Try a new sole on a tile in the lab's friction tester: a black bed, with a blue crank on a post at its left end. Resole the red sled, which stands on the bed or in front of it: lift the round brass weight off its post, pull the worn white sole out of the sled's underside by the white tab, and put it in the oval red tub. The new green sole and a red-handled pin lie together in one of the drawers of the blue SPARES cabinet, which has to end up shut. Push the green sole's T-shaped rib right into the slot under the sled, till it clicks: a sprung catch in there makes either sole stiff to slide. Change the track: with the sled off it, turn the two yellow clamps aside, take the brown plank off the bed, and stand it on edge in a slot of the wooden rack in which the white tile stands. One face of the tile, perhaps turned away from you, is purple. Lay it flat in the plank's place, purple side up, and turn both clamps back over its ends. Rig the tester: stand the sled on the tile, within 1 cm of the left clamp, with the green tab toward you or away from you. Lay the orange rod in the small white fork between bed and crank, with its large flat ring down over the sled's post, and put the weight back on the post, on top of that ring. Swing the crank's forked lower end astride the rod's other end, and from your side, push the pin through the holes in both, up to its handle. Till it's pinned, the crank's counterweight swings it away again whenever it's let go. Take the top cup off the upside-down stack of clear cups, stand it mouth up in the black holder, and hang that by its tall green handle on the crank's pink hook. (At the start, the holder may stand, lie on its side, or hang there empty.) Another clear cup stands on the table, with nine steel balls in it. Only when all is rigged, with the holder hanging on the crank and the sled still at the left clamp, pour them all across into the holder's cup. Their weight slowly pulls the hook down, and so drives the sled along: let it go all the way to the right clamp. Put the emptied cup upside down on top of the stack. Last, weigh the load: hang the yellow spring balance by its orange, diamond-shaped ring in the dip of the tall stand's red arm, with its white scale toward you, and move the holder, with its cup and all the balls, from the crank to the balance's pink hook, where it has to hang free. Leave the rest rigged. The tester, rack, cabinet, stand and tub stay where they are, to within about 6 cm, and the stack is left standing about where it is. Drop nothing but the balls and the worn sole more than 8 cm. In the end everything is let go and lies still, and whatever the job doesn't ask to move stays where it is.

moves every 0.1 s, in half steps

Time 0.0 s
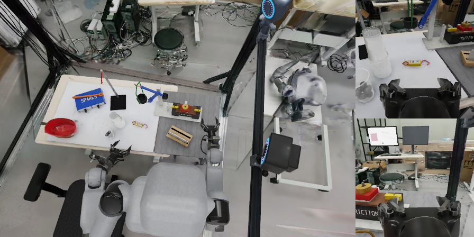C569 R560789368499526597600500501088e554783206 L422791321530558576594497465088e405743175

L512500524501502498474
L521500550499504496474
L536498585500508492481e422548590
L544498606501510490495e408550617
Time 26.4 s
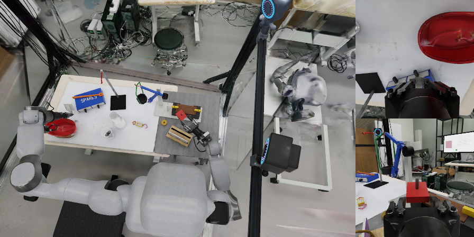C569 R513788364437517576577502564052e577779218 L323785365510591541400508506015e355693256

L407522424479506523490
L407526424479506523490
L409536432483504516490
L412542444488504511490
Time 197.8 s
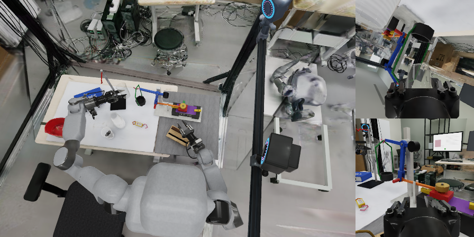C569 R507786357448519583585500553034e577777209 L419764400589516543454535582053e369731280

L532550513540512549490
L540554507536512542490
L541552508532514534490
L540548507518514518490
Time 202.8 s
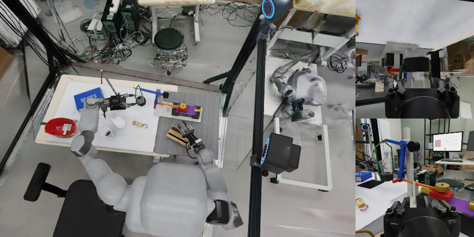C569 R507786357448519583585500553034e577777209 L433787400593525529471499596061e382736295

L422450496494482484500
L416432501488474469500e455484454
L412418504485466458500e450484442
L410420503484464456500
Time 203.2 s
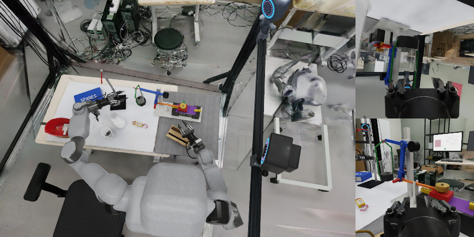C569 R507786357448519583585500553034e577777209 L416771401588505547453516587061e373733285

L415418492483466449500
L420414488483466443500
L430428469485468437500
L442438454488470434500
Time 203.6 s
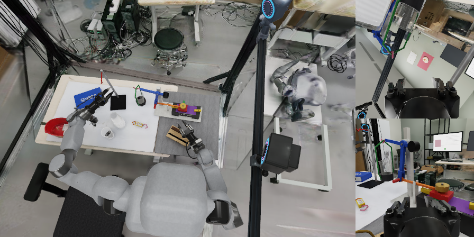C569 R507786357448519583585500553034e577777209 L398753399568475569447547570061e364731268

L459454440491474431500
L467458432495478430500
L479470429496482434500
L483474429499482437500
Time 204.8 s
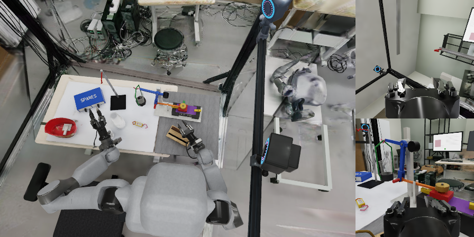C569 R507786357448519583585500553034e577777209 L380741359466451581521580557061e360731236

L501530411495488424500
L508540413492490425500e532542409
L511544426493494438500e538540405
L508538436494496448500
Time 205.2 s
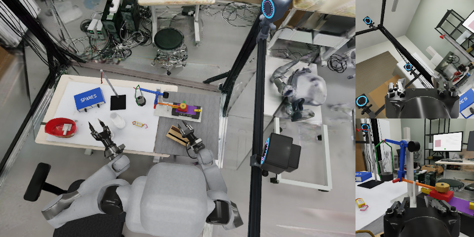C569 R507786357448519583585500553034e577777209 L380750343443478579552565556061e366737219

L507548440492498448500
L511556439493500444500e542506404
L515580434493506438500e549486381
L508598427493506431500
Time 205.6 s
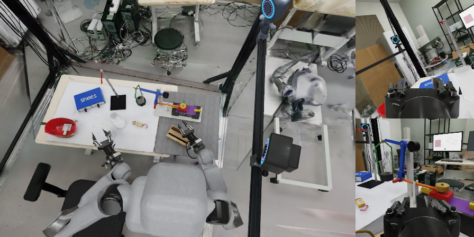C569 R507786357448519583585500553034e577777209 L382765331442508581576539551061e372735202

L507610446496518441500
L509614469502528451500
L498624491505534468500e492446483
L495620509512538481500e492492506
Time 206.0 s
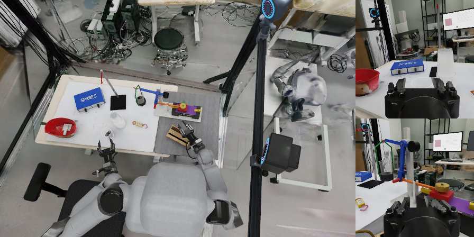C569 R507786357448519583585500553034e577777209 L386787328466520592594508533061e372722194

L489600509510530488500
L489578509506522493500
L497536510505512497500e506524502
L497514503e511516491
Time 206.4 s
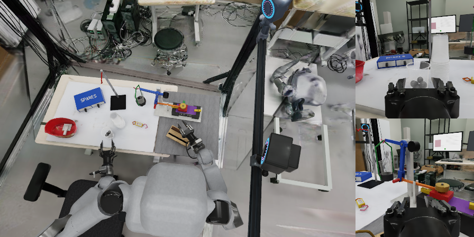C569 R507786357448519583585500553034e577777209 L385800329480517596598502520061e371725196

hold
hold
hold
hold
L499498502500500500519
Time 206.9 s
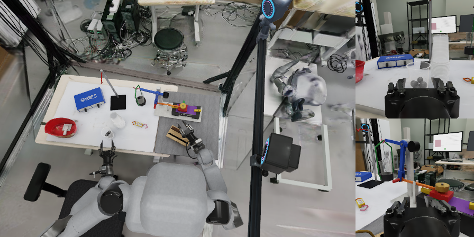C569 R507786357448519583585500553034e577777209 L385800329480517596598502520064e372725195

L500498500500500500519
L500500500500500500514
hold
hold
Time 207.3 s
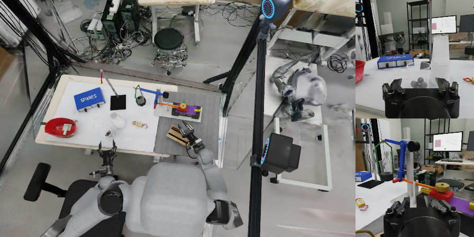C569 R507786357448519583585500553034e577777209 L385799329479517596598503520080e372727195

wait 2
L499512516513502499500
L497526532523502500500
L488532542518500501500e552598498
L488524549512500501500e552586500
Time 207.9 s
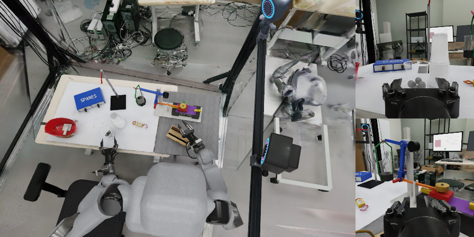C569 R507786357448519583585500553034e577777209 L385804335482506598598500518080e378738196

L483508551508498500500
L484500549
L492498529e513524506
L499498512e514514496
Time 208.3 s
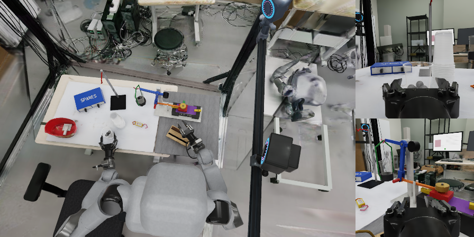C569 R507786357448519583585500553034e577777209 L383804343481503598598500519080e381746198

hold
hold
hold
hold
L498500499500500500460
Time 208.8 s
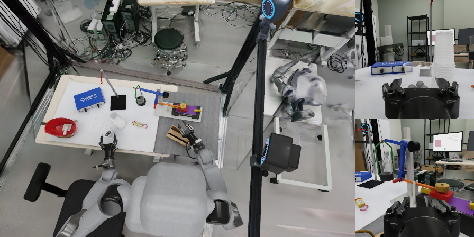C569 R507786357448519583585500553034e577777209 L383804343481503598598500519075e382747197

L498500499500500500460
L500500500500500500460
L500500500500500500460
L500500500500500500460
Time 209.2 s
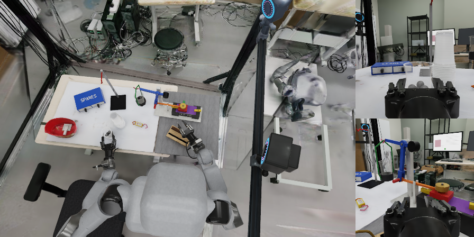C569 R507786357448519583585500553034e577777209 L383804343481503598598500519060e382746197

L500500500500500500460
L500472500
L500444500
L494412527505510505490
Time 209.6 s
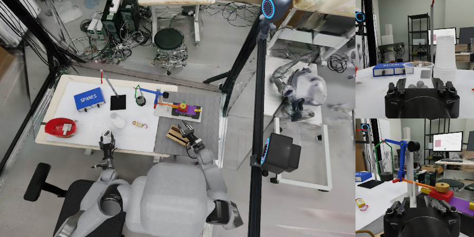C569 R507786357448519583585500553034e577777209 L382799343481504598598500519060e380743197

L489400553510520509490e473470509
L476406585515532515490e467486536
L465418600516536515490
L455424614517536520490
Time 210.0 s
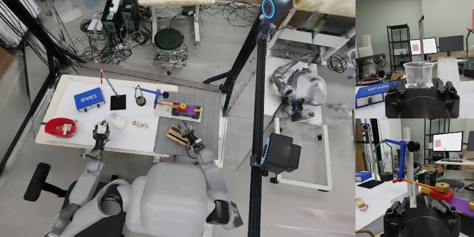C569 R507786357448519583585500553034e577777209 L379783359504496600600508496060e372739206

L461424616517538520490e463514600
L476434614513538518490e479528602
L480438613510534517490
L510446611506532516490
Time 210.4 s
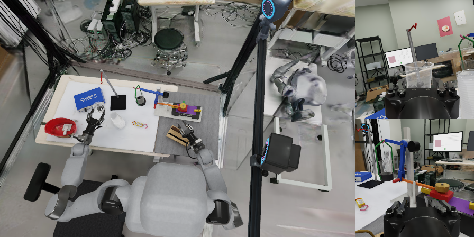C569 R507786357448519583585500553034e577777209 L377773381533492594593521469060e366742227

L528454606502530513490e497522613
L553468590497528510490e510526596
L559470584496522507490
L573478573494518507490
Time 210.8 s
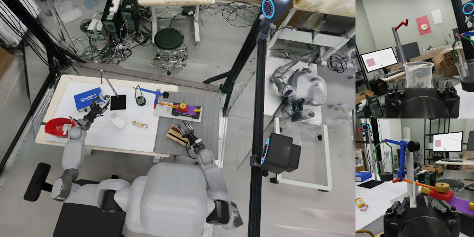C569 R507786357448519583585500553034e577777209 L388769398550499586584525452060e367746247

L581482567494518507490
L587488560492518506490
L585488560492516506490
L583488551498514516490
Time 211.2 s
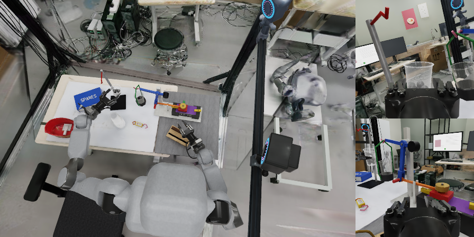C569 R507786357448519583585500553034e577777209 L405770409560509580576527440060e370747259

L582488542504512524490
L570490518514508539490
L563490497523506550490
L548490485521504541490
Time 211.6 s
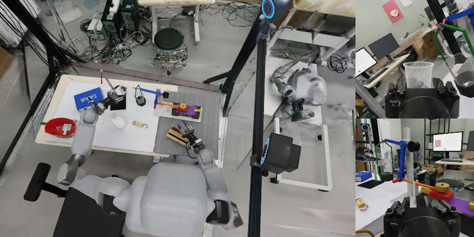C569 R507786357448519583585500553034e577777209 L416771412558519579562552442060e369745263

L538492484516504530490
L522496490508502515490
L510492495
L502494499
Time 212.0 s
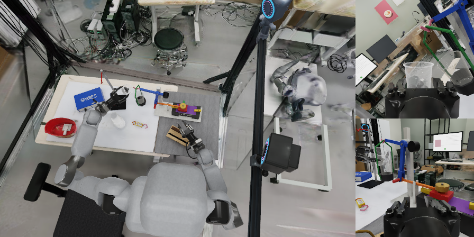C569 R507786357448519583585500553034e577777209 L420771411557521579556561443060e368743261

L500492500
L500492500
L500492500
L500492500
L500492500
L500492500
L502492501
L502494501
hold
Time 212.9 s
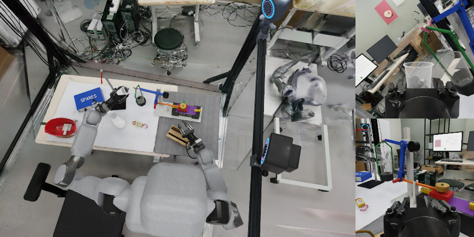C569 R507786357448519583585500553034e577777209 L420771411557521579556561444060e367743261

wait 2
L507494498509498511490
L514494496516496523490
L529494487524496534490
L534494483528496541490
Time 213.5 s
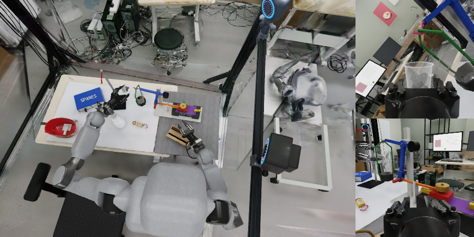C569 R507786357448519583585500553034e577777209 L422769410550519584544578456060e366741258

L532492484528496541490
L522490488528498539490
L515490492524498538490
L512492493523496538490
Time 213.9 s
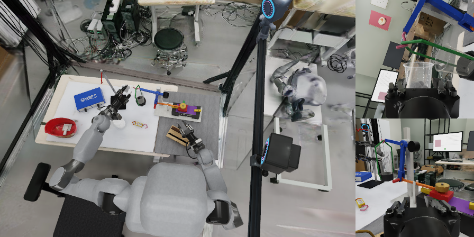C569 R507786357448519583585500553034e577777209 L425766409543516589520595474060e365739256

L514490494521498535490
L515494492516502532490
L510496495513500529490
L507494498511500526490
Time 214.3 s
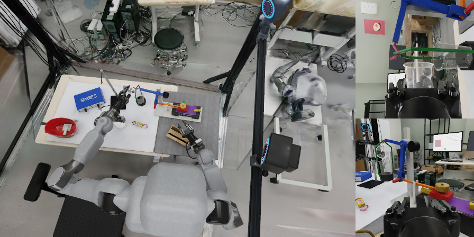C569 R507786357448519583585500553034e577777209 L427765408539515591498599485060e364737256

L509492496509500519490e495484505
L504492499508500515490
L504494499507500512490
L502496499507500512490
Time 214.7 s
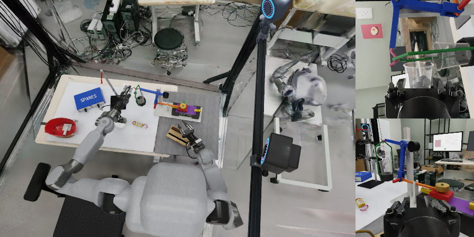C569 R507786357448519583585500553034e577777209 L428764407538514591487599490060e363736256

L502496499507500512490
L502496501505498512490
L504496501505498512490
L504496499505500512490
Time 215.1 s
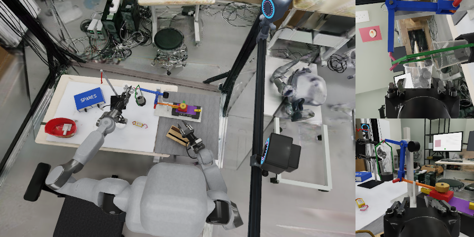C569 R507786357448519583585500553034e577777209 L429764407537514592479598494060e363735257

L504498499505500512490
L504500499507500512490
L505502497506500514490
L505506497506498516490
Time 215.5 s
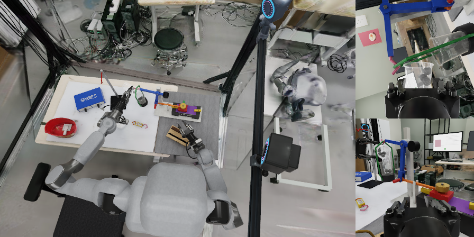C569 R507786357448519583585500553034e577777209 L429763407536513593470595498060e362735257

L505506497506498514490
L505508497506500514490
L503510497504500509490
L502510499500500506490
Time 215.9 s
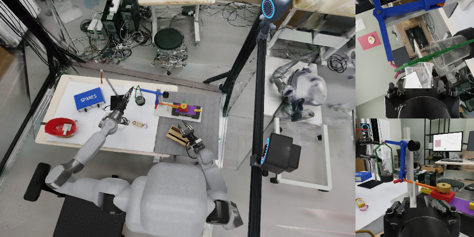C569 R507786357448519583585500553034e577777209 L430763406535512593463593502060e362734257

L493506504498500499490
L481506507495498495490
L458500517495498490490
L443498523495498490490
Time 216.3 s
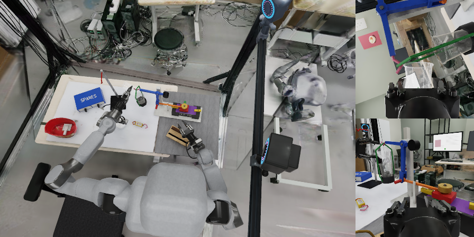C569 R507786357448519583585500553034e577777209 L427763408537512592468595500060e362734257

L433494531493496488490
L435494529492498485490
L457496519496498493490
L475504507
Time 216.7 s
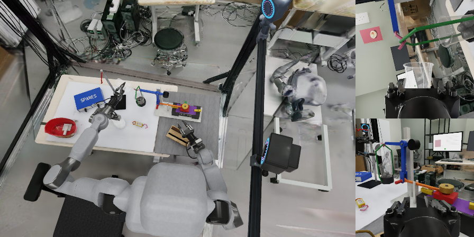C569 R507786357448519583585500553034e577777209 L418760412537512592476597497060e362732258

L494508500
L496510501
L496510501
L496510501
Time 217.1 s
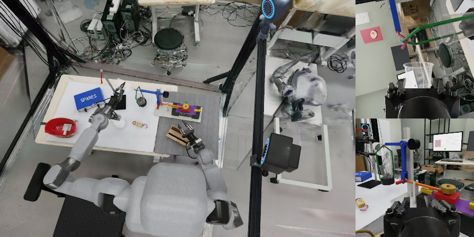C569 R507786357448519583585500553034e577777209 L418760412537512592476597497060e362732258

L496510501
L496510501
L496508501
L498506499
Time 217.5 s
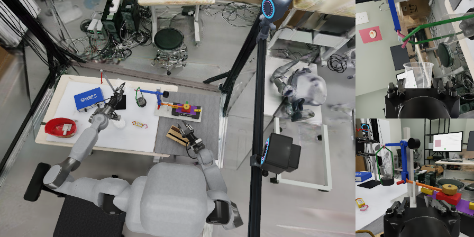C569 R507786357448519583585500553034e577777209 L418761412537513592475597497060e362732258

hold
hold
hold
hold
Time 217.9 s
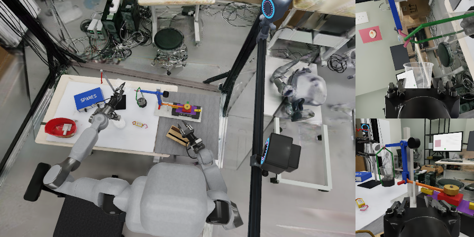C569 R507786357448519583585500553034e577777209 L418761412536513592475597497060e362732258

hold
hold
hold
hold
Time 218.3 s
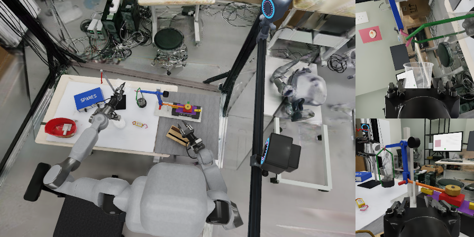C569 R507786357448519583585500553034e577777209 L418761412536513592475597496060e362732258

hold
hold
hold
hold
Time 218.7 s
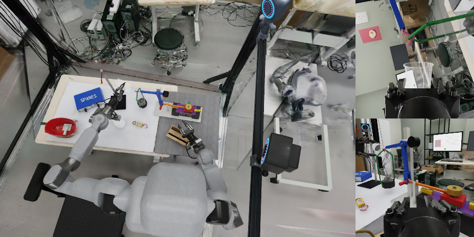C569 R507786357448519583585500553034e577777209 L418761412536513592475597496060e362732258

hold
hold
hold
hold
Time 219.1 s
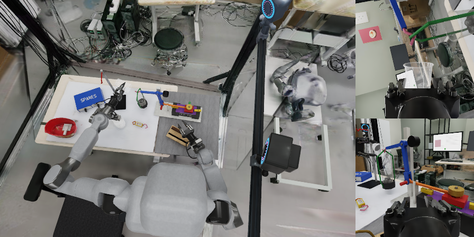C569 R507786357448519583585500553034e577777209 L418761412536513592475597496060e362732258

hold
hold
hold
hold
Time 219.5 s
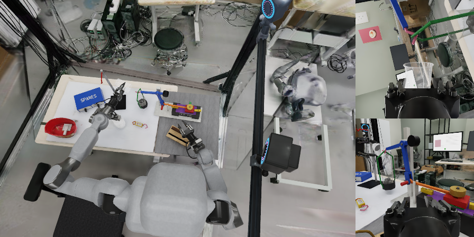C569 R507786357448519583585500553034e577777209 L418761412536513592475597496060e362732258

hold
hold
hold
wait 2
L500492494503496511490
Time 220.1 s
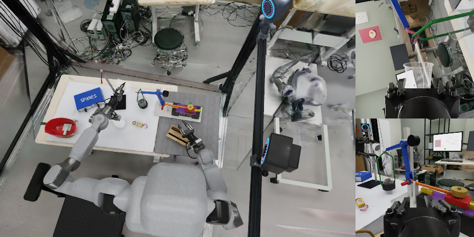C569 R507786357448519583585500553034e577777209 L417761412535513593474596497060e361732258

L499486489508492523490
L506476479514490537490
L506474473518486547490
L511470468519486549490
